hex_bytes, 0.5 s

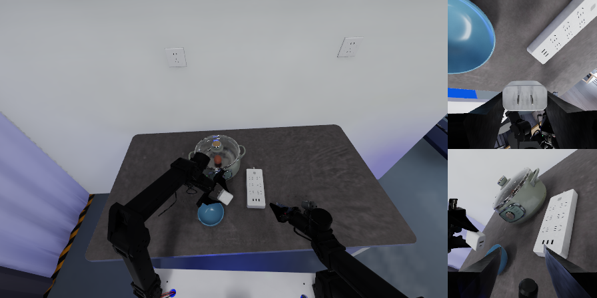R 187 732 349, -65 25 72, 63 71 33, 57. L -23 708 382, 63 77 -7, 60 -43 67, 47. Camera 869, -2 74 67, 100 3 0

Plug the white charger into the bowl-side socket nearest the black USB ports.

7E16CA99AA2E6B399562B7DA8F98D657B4B35DBF7B
